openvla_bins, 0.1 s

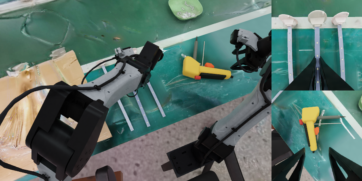R 351 -109 712, -47 23 85, 26 -88 39, 62. L -27 -48 748, -19 -6 98, 93 -33 16, 9. Camera 695, 3 -41 -91

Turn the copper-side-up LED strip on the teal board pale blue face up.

128 128 128 128 128 128 162 128 128 128 128 128 128 0
